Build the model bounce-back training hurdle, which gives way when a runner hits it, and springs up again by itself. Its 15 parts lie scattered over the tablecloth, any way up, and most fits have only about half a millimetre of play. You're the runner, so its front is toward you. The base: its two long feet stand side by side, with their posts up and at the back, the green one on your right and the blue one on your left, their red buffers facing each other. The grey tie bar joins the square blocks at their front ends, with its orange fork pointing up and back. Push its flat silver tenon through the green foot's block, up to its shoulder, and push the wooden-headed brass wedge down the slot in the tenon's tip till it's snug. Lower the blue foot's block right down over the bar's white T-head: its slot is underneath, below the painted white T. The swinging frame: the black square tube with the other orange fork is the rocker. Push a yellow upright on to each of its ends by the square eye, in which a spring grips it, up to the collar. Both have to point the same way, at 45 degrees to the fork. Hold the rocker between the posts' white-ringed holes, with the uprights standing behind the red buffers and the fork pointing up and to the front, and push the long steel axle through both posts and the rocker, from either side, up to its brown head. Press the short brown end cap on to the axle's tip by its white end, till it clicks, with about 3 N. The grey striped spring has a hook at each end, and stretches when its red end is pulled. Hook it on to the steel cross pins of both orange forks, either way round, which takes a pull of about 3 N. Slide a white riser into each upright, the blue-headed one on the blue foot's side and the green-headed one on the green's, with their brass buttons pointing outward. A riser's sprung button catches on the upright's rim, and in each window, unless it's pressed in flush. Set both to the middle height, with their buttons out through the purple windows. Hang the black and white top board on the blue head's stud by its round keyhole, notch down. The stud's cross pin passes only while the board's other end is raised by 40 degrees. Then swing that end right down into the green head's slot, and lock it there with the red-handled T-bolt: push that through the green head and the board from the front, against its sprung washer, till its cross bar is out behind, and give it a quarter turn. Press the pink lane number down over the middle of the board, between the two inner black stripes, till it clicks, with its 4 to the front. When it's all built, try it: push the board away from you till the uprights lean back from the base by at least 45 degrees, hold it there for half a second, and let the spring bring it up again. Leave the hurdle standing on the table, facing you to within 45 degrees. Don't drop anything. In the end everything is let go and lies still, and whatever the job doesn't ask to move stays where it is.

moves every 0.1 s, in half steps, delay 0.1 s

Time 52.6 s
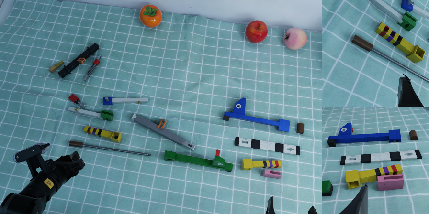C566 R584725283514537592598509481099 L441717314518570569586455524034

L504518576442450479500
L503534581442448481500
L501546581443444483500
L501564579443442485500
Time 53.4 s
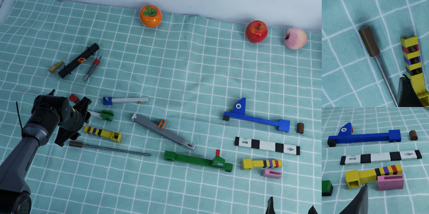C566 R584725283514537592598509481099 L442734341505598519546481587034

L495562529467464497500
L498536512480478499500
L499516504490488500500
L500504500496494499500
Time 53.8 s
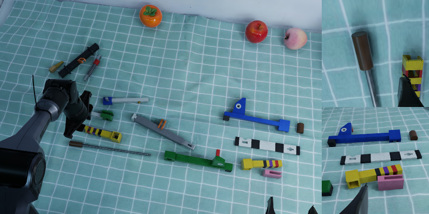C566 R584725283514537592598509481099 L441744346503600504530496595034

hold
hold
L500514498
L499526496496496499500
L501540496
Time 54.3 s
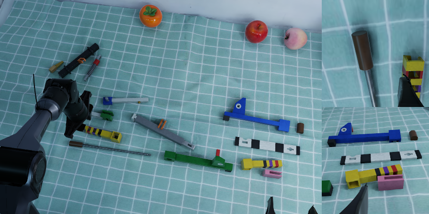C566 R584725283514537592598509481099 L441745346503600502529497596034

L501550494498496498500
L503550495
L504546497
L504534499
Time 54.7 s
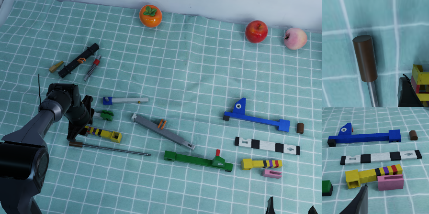C566 R584725283514537592598509481099 L441751345503600501527498596034

L504526499
L504516497
L502512498
L501508496
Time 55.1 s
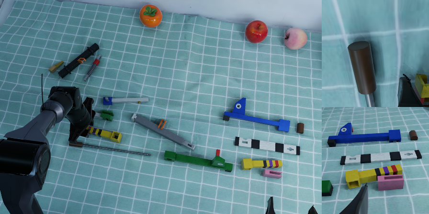C566 R584725283514537592598509481099 L441755345504600501526498596034

L501506496
L503506495
L503506495
L502506498500500500466
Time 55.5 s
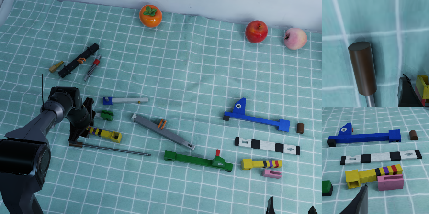C566 R584725283514537592598509481099 L441755345504600501526498596034

L500504498500500500466
L500502500500500500481
L500502500500500500483
L500502500500500500483
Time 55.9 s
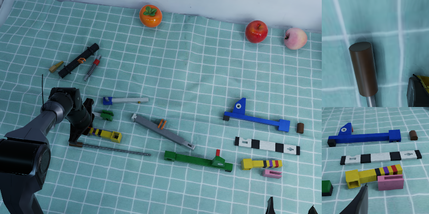C566 R584725283514537592598509481099 L441755345504600501526498597018

L500502500500500500483
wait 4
R475480506496490513460 L502484500
R449460512494480523460 L502466502
R417440528482472541460 L522450498501506494490
R395430539472468551469 L540432500504514489490
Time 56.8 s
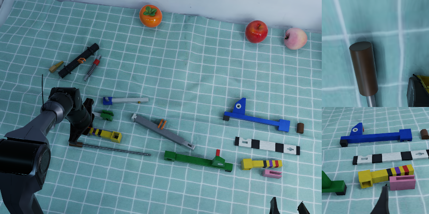C566 R579722285505540591598517488059 L441755345504600501526498597018

R378430548464468552482 L580426495509530478490
R371436551462468553494 L612428488511542470490
R366448548457474549500 L634430478516550463490
R364458546456474544500 L643428473518554461490
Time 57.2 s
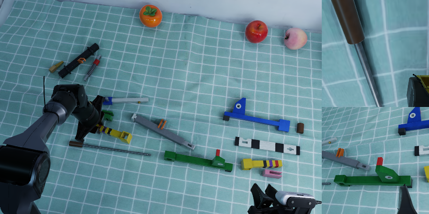C566 R559711292473554580590544501034 L454746343516599503539491592018

R357468543456476542500 L644424462522556460490
R352474538455476538500 L641422455522556460490
R357482529458478531500 L635418448524554460490
R364490522460478529500 L633416444524554458490
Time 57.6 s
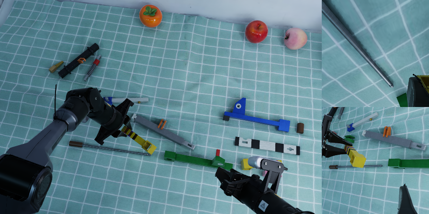C566 R535705299450563560577563499034 L477737338538592504560472575018

R391496514469484521500 L627412435525552457490
R414500508476486516500 L623408431527552455490
R450500504487492508500 L612406429527548457490
R476500502492496503500 L602406431527544457490
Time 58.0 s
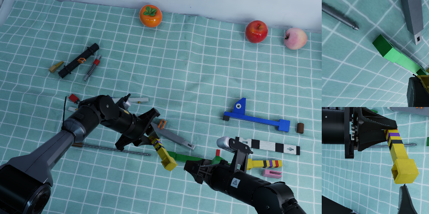C566 R518706302438565544570571493034 L498725327559581501569449552018

R490500500 L578420443523534466490
R494500499 L557432452520528472490
L532452471513516482490
L516466485508510489490
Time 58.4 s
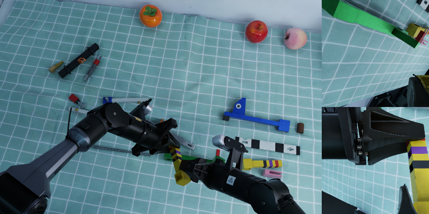C566 R516706302437565542569572492034 L510716319572570497566433534018

L507476493505504493490
L505478495503504495490
L505478495503504495490
L505478495503504495490
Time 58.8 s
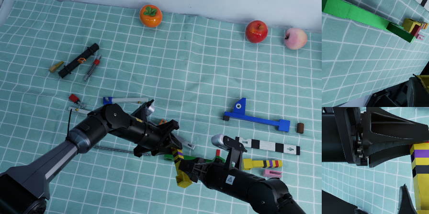C566 R515706302437566541569572492034 L511715318573568496566432532018

L504480497505502495490
L504484497
L504488499
L502496500
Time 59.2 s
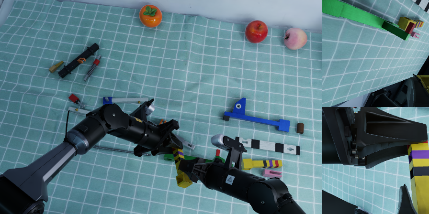C566 R515706302437566541569572492034 L512712317574567497564430530018

hold
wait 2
R493506509500498500500
R487512518500496498500
R483518521
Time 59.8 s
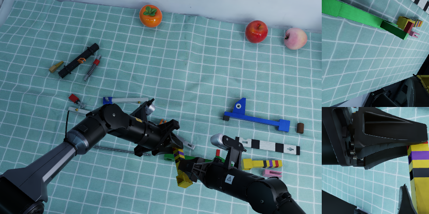C566 R515707303437567540570571492034 L512712317574567497564430530018

R479518522
R481514519
R485508519
R490502514
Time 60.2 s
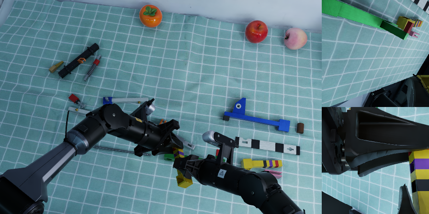C566 R512711305437568538571570492034 L512712317574567497564430530018

R496496511
R497494509
R499494506
R499494506
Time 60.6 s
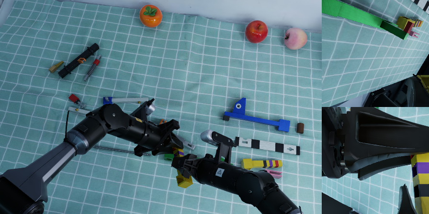C566 R511711305437568538571570492034 L512712317574567497564430530018

R499494506
R499496506502502502465
R499496504502500502465
R500498502502500500481
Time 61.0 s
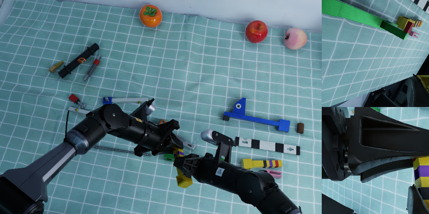C566 R511711306437567539571570493018 L512712317574567497564430530018

R500500502502500500483
R500500500500500500483
R500500500500500500483
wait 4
L500500500498500500514
L500500500498500500512
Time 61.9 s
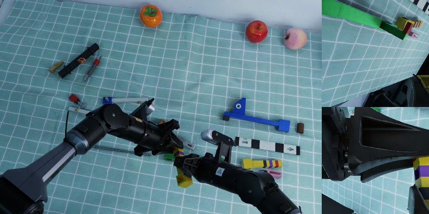C566 R511711306437567539571570493018 L512712318574567498564429530018

L500500500500500500509
hold
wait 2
L488490502
L474478504
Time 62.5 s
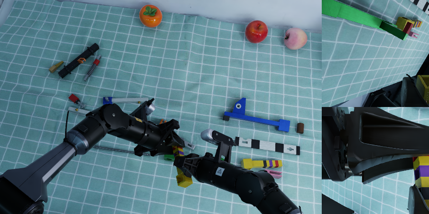C566 R511711306437567540571571493018 L512712318575567497564429530028

L464468504
L455462507
L466474505
L478488504
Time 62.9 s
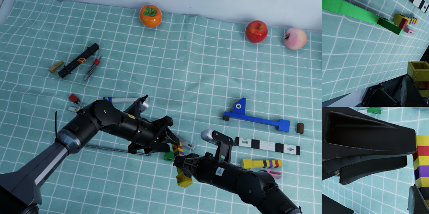C566 R511711306437567540571571493018 L508707318575566497563429530028

L488498502
L492500503
L492500503
L492500503
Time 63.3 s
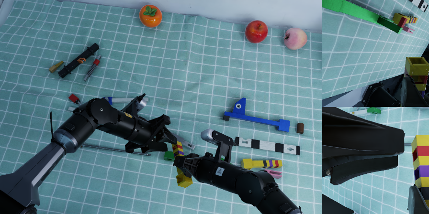C566 R511711306437567540571571493018 L506706318575566497564429530028

L494500503
L496500501
hold
hold
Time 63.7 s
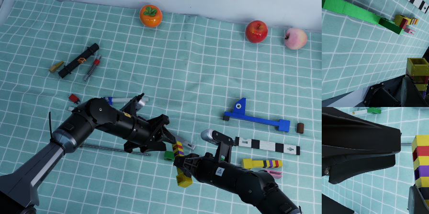C566 R511711306437567540570571493018 L506706318575566497564429530028

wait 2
L490512524491490508511
L480524550482478515511
L461544581472462525506
L446564602465452532500
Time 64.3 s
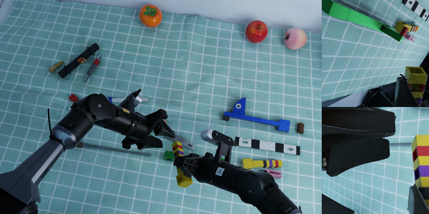C566 R511711306437567540570571493018 L503707323572569499565433537039

L432574608463446536500
L424576608463444536500
L417574603465442536500
L412574597465440534500
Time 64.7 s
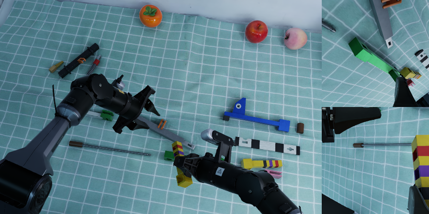C566 R511711306437567540570571493018 L492717341557582505560455567039

L406574592469438533500
L401574587471438533500
L396574582473438533500
L391572576475436530500
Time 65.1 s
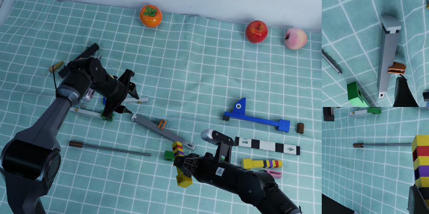C566 R511711306437567540570571493018 L476728357538592507538477590039

L391568566477438530500
L394564560480442528500
L414554542483454523500
L434544531487464518500
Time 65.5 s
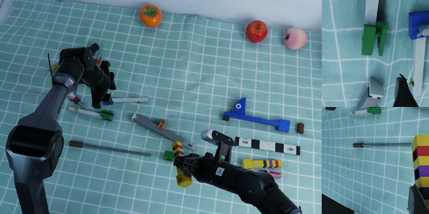C566 R511711306437567540570571493018 L459738368521598506508492599039

L462528514492480511500
L483518505495490505500
L496512499
L500510498
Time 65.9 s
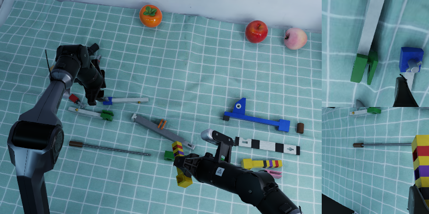C566 R511711306437567540570571493018 L452741371514599505497496600039

L500510498
L500510500
L500510500
L500506500
hold
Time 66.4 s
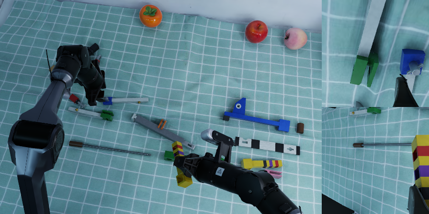C566 R511711306437567540570571493018 L452743371514599504496497600039

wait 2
L504516497
L510530496
L512546496
L514556498
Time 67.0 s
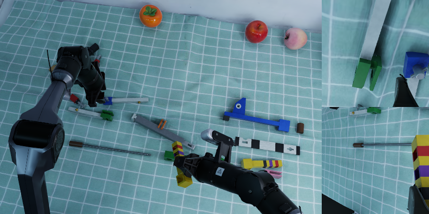C566 R511711306437567540570571493018 L452745370514599503496498600039

L516554499
L516548499
L516538499
L514528500
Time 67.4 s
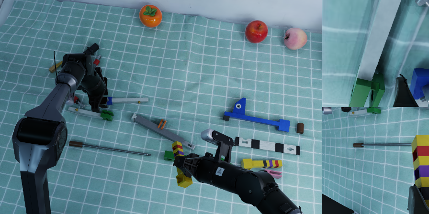C566 R511711306437567540570571493018 L453753370513599503495498600039

L512518498
L512510498
L510506498
L510506498
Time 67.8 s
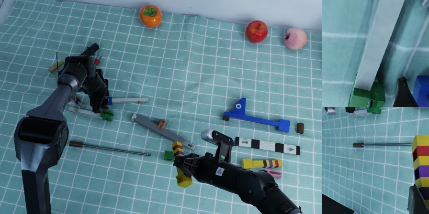C566 R511711306437567540570571493018 L453755370513599503495498600039

L510506498
L512504498
L510504496500502500460
L506502497500500500460
L502502498500500500476
L500502498500500500477
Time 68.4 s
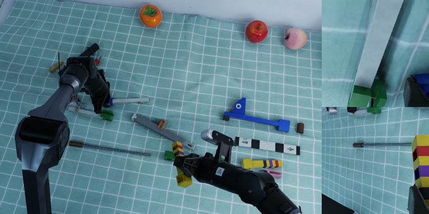C566 R511711306437567540570571493018 L454755370513599503496497600024

L500502498500500500477
L500502498498500500477
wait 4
R506498513513490490490 L500484500
R514498524523482480490 L500470500502500500490
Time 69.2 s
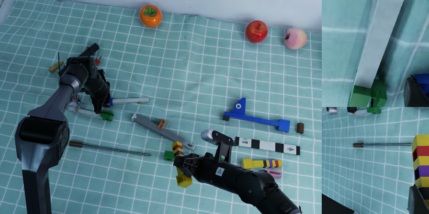C566 R511711306437567540571570493018 L454755370513599503496497600024

R521494541539468465490 L511446504507506495490
R529492554549460454490 L524422508513512492490
R533490564554454447490 L549394514526524484490
R537488567555454442490 L570380517535534478490
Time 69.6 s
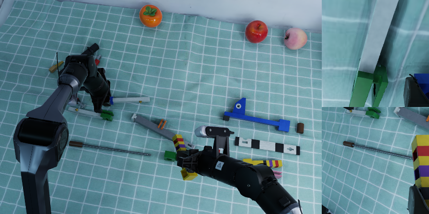C566 R514710312442570542581556519018 L456750370516599505499496600024

R539488567555452440490 L586370516542542473490
R541486568553454439490 L592366515548546472490
R544482570551454437490 L591362512552546473490
R546480570548454435490 L586360508556544473490
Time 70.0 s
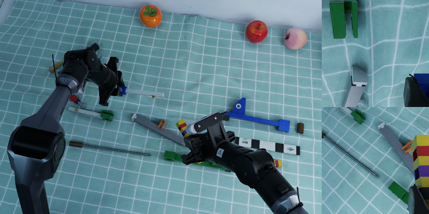C566 R519708323452573549583518553018 L470733371532593517519476595024

R548478571548454433490 L581370497553538475490
R550476571546456432490 L575380490547532480490
R549476567540458435490 L564408483534522486490
R549474565538462435490 L556430481525512490490
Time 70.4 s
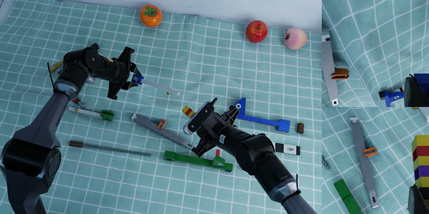C566 R525705334465575556564475573018 L483715371548582531533450580024

R543478552530470449490 L542452483515506493490
R535480541524476458490 L530466487510502496490
R523486527514486475490 L515472493508500497490
R513490516508494489490 L506474499508498497490
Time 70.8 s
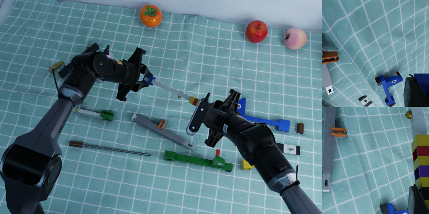C566 R530702341475574562540450576018 L491711367552579533536445575024

R510494509 L499476504508496499490
R507494507 L499474504508498499490
R507494507 L498476502506498499490
R507494507 L496476503506498499490
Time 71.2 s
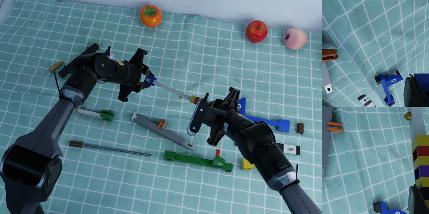C566 R531701342475574563537447576018 L491710367552578533536444575024

R507494507 L497480505506498499490
R503494506 L499484504
R501494504 L501490504
R498496502 L501494504
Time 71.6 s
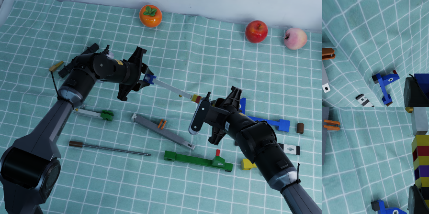C566 R532701343476574563538447576018 L491708367552578535535443574024

L500496502
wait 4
L506500499502502498490
L512498498502504498490
L514498498
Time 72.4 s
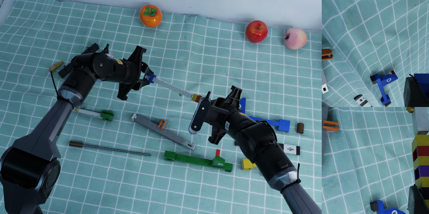C566 R532701343476573564538446576018 L491708368552577536535442574024

L512500496
L508502499
L504502499
L504502499
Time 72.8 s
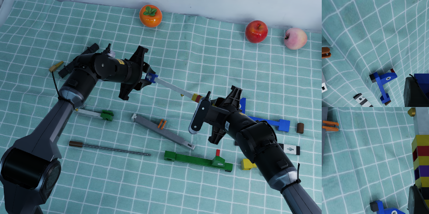C566 R532701343476573564537446576018 L492707368553577536535441573024

L504504499
L504504499
L502504500
L502504498
L502504498
L502504498
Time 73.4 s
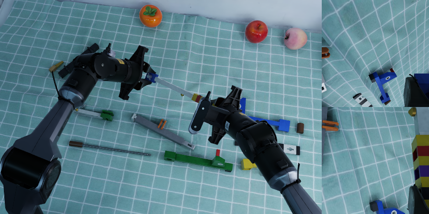C566 R532701343476573564537446576018 L492707368553576536535441572024

hold
hold
hold
L504504497
L504504497
hold
L504502497
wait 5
L504500497
L507500495
L509500494
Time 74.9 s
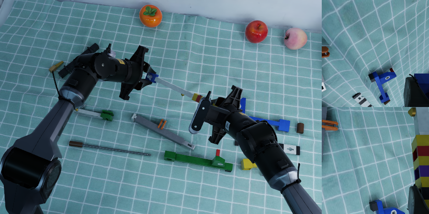C566 R532701343476573564538446575018 L493707368553576536535441573024

L509500492
L509500492
L507500493
L507500491
